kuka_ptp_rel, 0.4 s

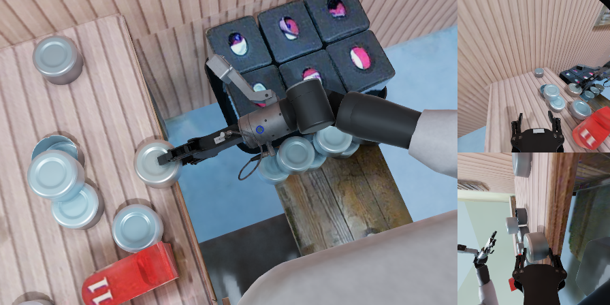R joints 26 28 -63 -76 109 39 6, 337 102 28, 2 93 -38, -1 -38 -93, 57. L joints 44 16 -59 -120 -13 25 -68, 262 435 185, 77 -28 -57, -36 -93 -3, 70. Camera 128 73 862, 22 -8 -97, -32 -95 0

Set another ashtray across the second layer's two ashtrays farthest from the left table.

R: PTP_REL {A1 0.18, A2 3.83, A3 2.58, A4 -9.25, A5 7.08, A6 0.42, A7 -8.71}
R: GRIP(16.3)
